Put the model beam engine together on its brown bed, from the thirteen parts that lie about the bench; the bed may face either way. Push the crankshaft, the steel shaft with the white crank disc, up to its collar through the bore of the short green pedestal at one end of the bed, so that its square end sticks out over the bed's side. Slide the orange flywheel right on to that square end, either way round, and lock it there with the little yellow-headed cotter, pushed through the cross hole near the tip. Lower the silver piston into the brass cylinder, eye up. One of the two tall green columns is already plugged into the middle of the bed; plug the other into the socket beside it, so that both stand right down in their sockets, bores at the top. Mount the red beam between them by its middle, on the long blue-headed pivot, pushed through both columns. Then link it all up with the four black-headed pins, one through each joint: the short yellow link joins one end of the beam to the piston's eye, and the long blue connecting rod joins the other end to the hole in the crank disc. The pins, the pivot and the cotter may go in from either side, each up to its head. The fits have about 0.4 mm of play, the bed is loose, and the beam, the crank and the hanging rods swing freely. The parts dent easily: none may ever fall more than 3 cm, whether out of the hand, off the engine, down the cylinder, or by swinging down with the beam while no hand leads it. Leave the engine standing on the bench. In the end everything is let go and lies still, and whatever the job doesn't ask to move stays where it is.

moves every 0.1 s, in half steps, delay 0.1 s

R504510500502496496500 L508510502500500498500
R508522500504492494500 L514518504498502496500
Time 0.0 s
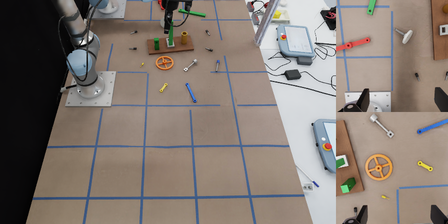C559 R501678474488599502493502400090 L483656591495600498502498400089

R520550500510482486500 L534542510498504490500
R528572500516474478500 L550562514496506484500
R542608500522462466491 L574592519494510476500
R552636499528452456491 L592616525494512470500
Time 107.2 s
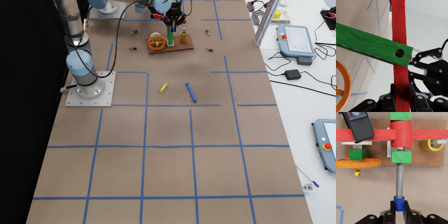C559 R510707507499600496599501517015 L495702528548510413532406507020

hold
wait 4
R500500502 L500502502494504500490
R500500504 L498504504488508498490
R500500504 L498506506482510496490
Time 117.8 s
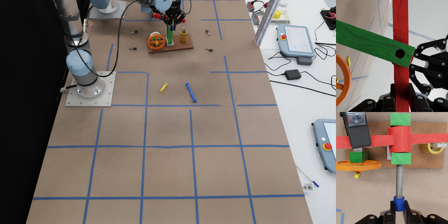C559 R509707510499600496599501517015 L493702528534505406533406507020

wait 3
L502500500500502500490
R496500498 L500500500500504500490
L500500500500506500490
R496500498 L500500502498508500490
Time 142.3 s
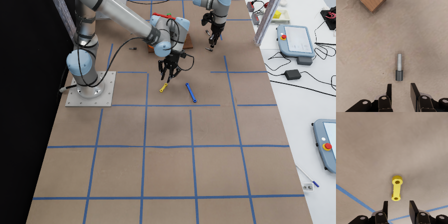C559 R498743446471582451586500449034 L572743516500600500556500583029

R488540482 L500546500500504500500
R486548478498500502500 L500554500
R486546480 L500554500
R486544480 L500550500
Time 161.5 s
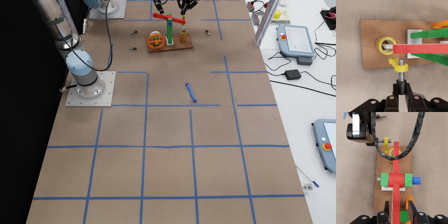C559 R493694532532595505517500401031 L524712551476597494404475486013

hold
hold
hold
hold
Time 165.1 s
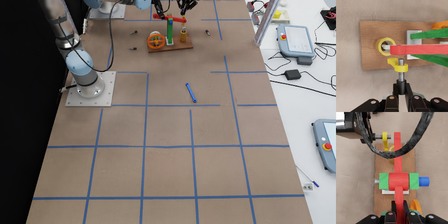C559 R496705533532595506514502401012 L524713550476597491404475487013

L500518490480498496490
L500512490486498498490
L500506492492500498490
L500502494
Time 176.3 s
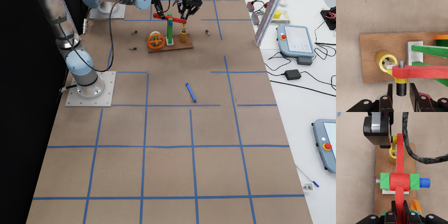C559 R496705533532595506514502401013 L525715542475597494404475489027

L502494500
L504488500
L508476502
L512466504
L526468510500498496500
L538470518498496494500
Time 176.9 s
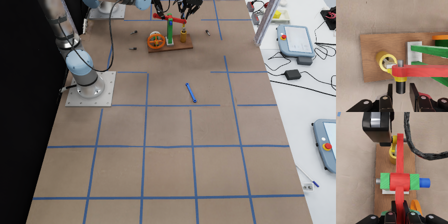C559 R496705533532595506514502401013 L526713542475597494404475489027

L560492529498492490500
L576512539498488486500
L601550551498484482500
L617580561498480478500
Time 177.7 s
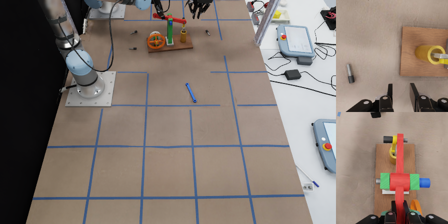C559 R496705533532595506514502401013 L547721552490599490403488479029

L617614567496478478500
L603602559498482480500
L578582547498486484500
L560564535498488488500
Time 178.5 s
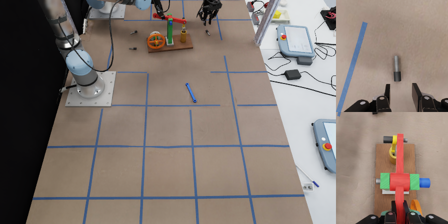C559 R496705533532595506514502401013 L567740563505599487406500467034

L504506504
L502504504
L502502504
hold
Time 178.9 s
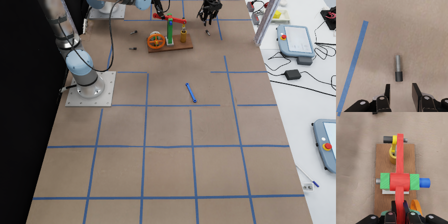C559 R496705533532595506514502401013 L567741563505599487406501467034

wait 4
L500506498
L500512498500498500500
L500524496500496500500
L500536496500494500500
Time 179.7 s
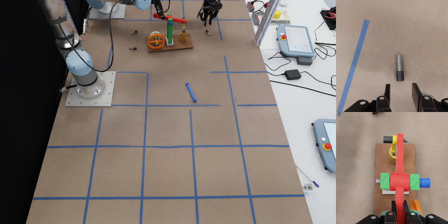C559 R496705533532595506514502401012 L568742564505599487406501467034

L498548494500494500500
L498556492
L498554492
L498550492
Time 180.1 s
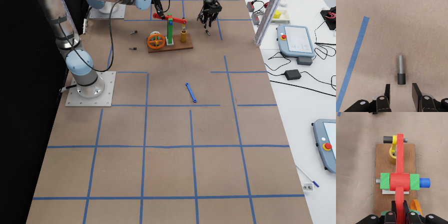C559 R496705533532595506514502401012 L568747563506599487407501464034

L498540494
L498532494
L498522496500498502466
L498514496500498502466
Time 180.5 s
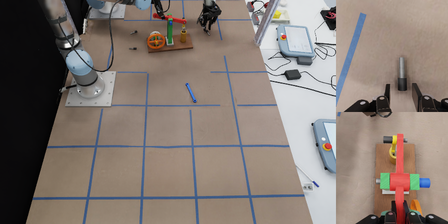C559 R496705533532595506514502401012 L568752563506599487407501464034

L498510496500498502466
L498504496
L498502496500500500475
L498502498500500500487
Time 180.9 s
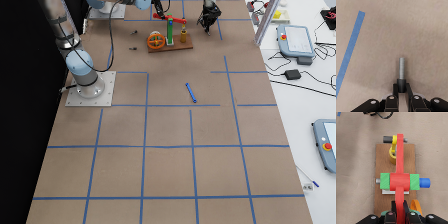C559 R496705533532595506514502401012 L568753563505599487407500463014

L498500498500500500487
L498500500500500500487
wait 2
L498494500
L500488500
L494474500498502504490
L488460498496502508490
L468440496492504520490
L450426494488506532490
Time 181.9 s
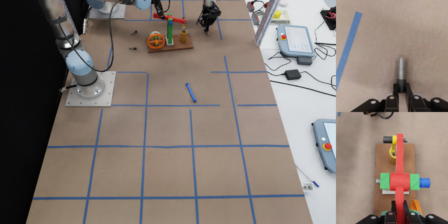C559 R496705533532595506514502401012 L567752562503599487407498464013

L418420491480508550490
L392414487475510566490
L364414483469514584490
L344412482463516596490
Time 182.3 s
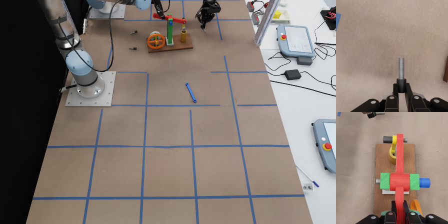C559 R496705533532595506514502401012 L558744561484597481408478468013

L336416478461516602490
L336420476461516604490
L354426471465512594490
L374434467469510584490
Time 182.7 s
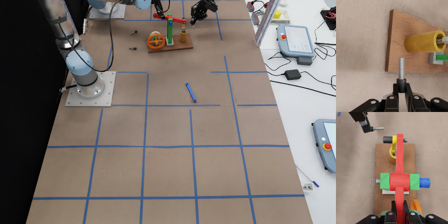C559 R496705533532595506514502401012 L538735558445578470424438480013

L406448467477508564490
L432460467482506548490
L458474470488504530490
L476484472492502518490
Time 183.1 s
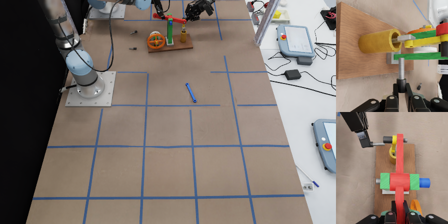C559 R496705533532595506514502401012 L525728554424554465445417490013

L490490482496502510490
L496494488
L500496494
L500498496
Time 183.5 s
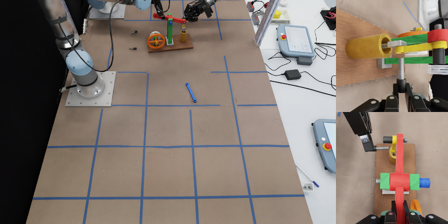C559 R496705533532595506514502401012 L523727552420549465450414493013

hold
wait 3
L502500498494500498490
L502502496490502498490
L502502496488504498490
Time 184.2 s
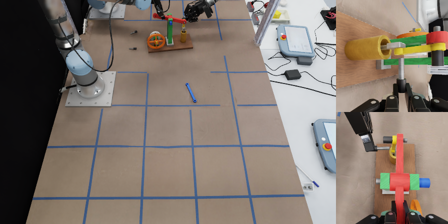C559 R496705533532595506514502401012 L523726551420549465450413494013

L502504494486506498490
L502504494488504498490
L502502494492504498490
L502502494
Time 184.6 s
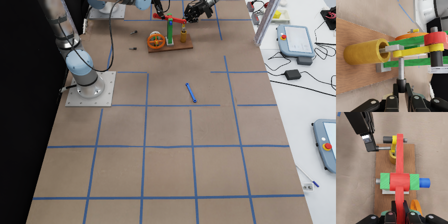C559 R496705533532595506514502401012 L523727550420547464449414499013

L502502494
L502502494
L502502496
L502504496
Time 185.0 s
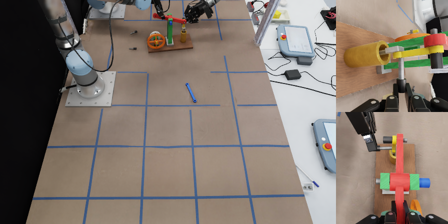C559 R496705533532595506514502401012 L523727550420547464449414501013

L502504498
L498504498
L496504496
L496504496
L496504496
L500504498
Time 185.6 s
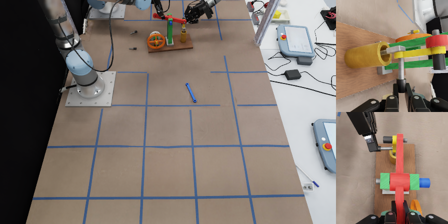C559 R496705533532595506514502401012 L523728549420547464449414501013

L502502500
L504502500
hold
L502502500
L498500498502500500490
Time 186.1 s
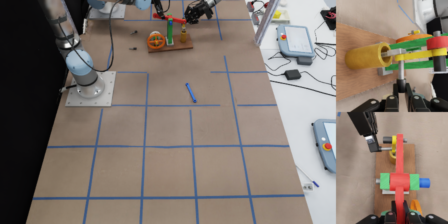C559 R496705533532595506514502401012 L523728549420547464449414501013

L498498498506500502490
L498496500510500502490
L498494500512500502490
L500494500514500502490
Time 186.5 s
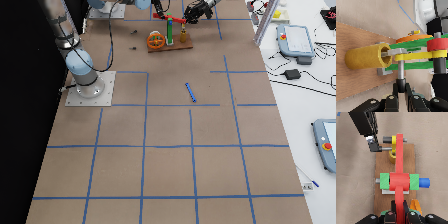C559 R496705533532595506514502401012 L523728549419548465449414499013

L500492500514500502490
L502492500514500502490
L502494500512500502490
L500496500508500502490
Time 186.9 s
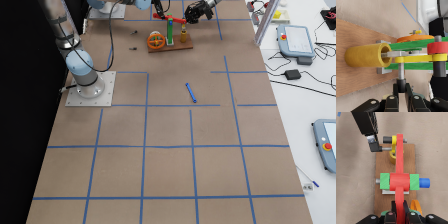C559 R496705533532595506514502401012 L523727548419549467450414494013

hold
hold
hold
hold
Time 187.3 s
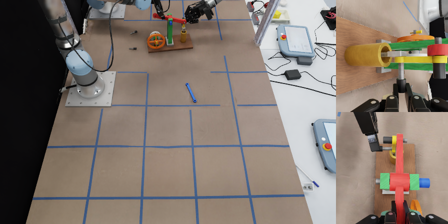C559 R496705533532595506514502401012 L523726548419549469451413492013

hold
R500500500500500500514
R498498500
hold
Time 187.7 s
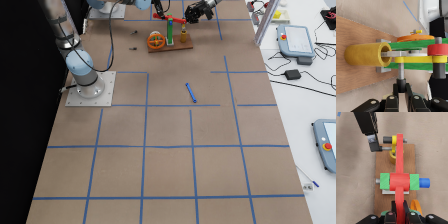C559 R496705533532595506514502401012 L523726548419549469451413492013

hold
R500498500502500500496
R500500500502500500490
R500500500500500500490
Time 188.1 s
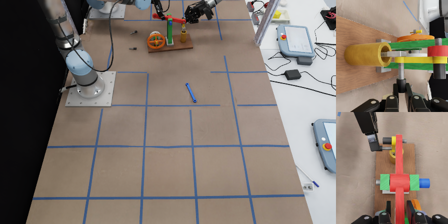C559 R495705533532595506514502401026 L523726548419549469451413492013

R502500500500500500490 L502502500496500498490
R502500500 L502506500492500498490
R502500500 L502508500488502498490
R502500500 L502508500484502498490
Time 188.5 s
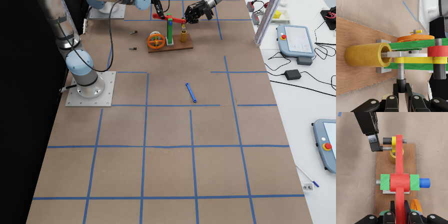C559 R495705533532595507514502401016 L523727548419549468450413493013

R500500500 L502506498488502498490
R500500500 L502506496492500498490
L502504496
L502502494
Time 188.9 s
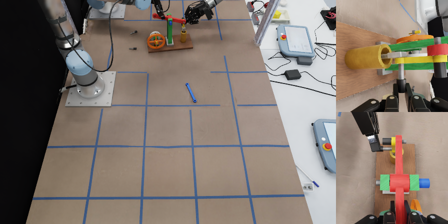C559 R496705533532595507514502401016 L524727548419548466449414498013

L502502496
L502502496
hold
L502502498
L500502498
L498502496
L498502496
L498504496
L500504498
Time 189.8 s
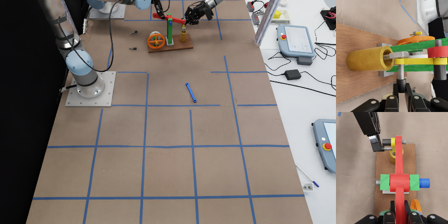C559 R496705533532595507514502401016 L524728547419548466449414499013

L502504498
hold
L502502498
L500500498
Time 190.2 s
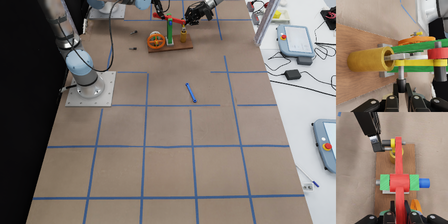C559 R496705533532595507514502401016 L524728547419548466449414499013

L496500498
L496498498504500502490
L496498498506500502490
L498496498508500502490
L500494498510500502490
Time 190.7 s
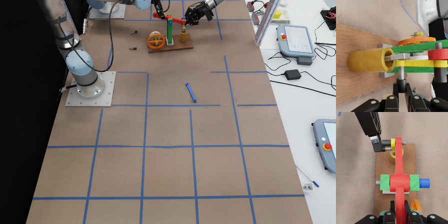C559 R496705533532595507514502401016 L524728547419548466449414498013

L500494498510500502490
L500494498510500502490
L500496498508502502490
hold
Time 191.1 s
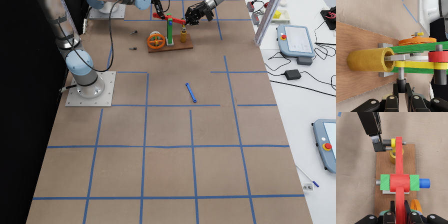C559 R496705533532595507514502401016 L524728547419549468450414494013

hold
hold
hold
hold
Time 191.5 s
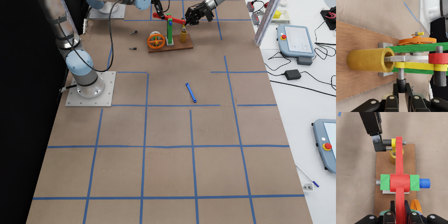C559 R496705533532595507514502401016 L524728546419549469450414493013

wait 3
L500500500
L500498498502498500490
L500498496
L500498494
L502498492
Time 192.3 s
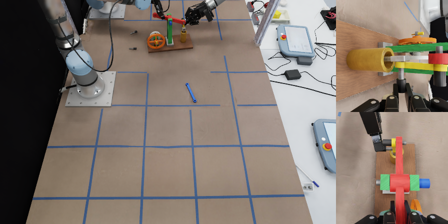C559 R496705533532595507514502401016 L524728546418549470451413492013

L502498490
L502498490
L502498490
L502500492
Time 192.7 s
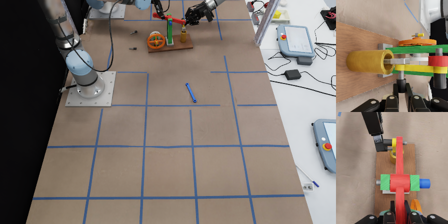C559 R495705533532595507514502401016 L524727545419550470450414492013

L502500492
L502500492
L502500494
L502500494
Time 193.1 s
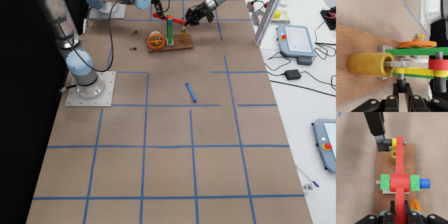C559 R495705533532595507514502401016 L524727544419550470450414492013

L500500494
L500500494
L500500494
L502500494
